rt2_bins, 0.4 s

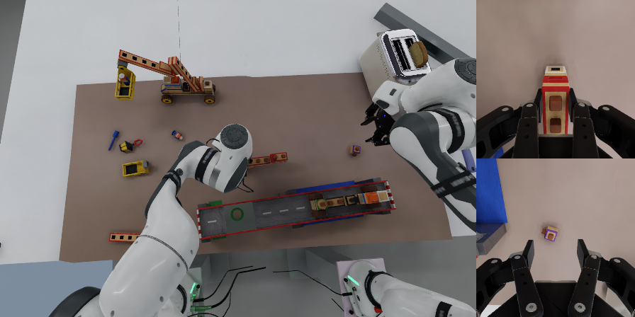R 558 -314 237, 1 0 -100, 100 8 1, 57. L 505 108 79, 1 -8 -100, 100 7 0, 32. Camera 324 140 934, 23 -2 -97, -5 -100 1

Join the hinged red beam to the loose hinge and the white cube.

0 128 128 128 128 128 128 90 128 128 128 128 128 128 255
